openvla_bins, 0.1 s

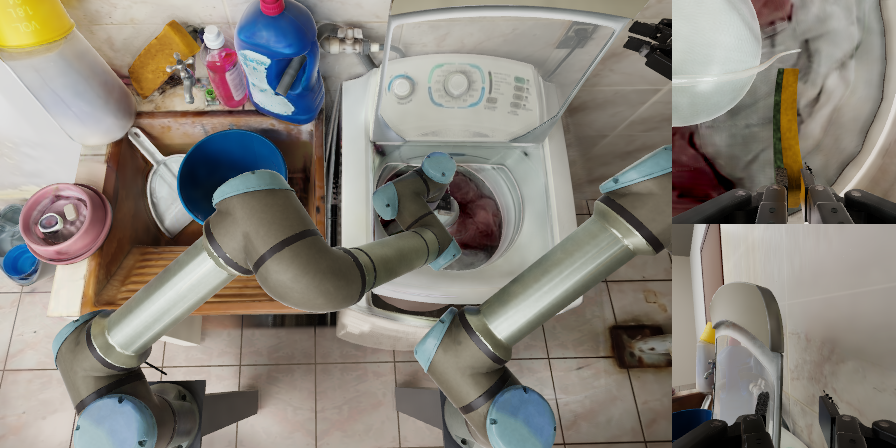R 569 -358 817, -91 -39 16, 42 -83 36, 40. L 205 21 1228, -8 49 87, -7 87 -49, 12. Camera 991, 1 -34 -94

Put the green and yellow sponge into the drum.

128 128 128 128 128 128 116 128 129 130 128 128 128 0
